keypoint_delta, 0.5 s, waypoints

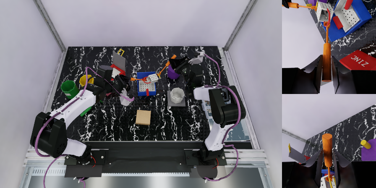R 169 768 667, -34 0 94, 64 73 23, 16. L -74 768 534, 72 55 42, -45 83 -32, 16. Camera 952, -1 86 51, 100 1 0

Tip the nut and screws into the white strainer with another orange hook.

R499501502508513504488491496 L503538508509487501495513491
